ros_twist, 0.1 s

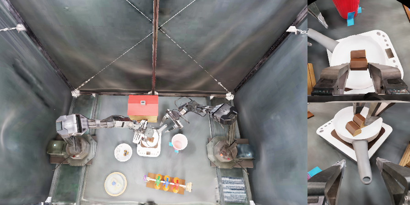R 145 -78 70, -55 72 -43, 80 60 0, 50. L 75 28 70, -18 -50 -85, -94 34 0, 35. Camera -226 7 1233, 43 -1 -90, 2 -100 2

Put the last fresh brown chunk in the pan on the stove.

right_twist: {linear: {x: 0.000, y: 0.000, z: 0.000}, angular: {x: 0.00, y: 0.00, z: 0.00}}
right_gripper: {position: 0.050}
left_twist: {linear: {x: 0.000, y: 0.000, z: 0.000}, angular: {x: 0.00, y: 0.00, z: 0.00}}
left_gripper: {position: 0.020}
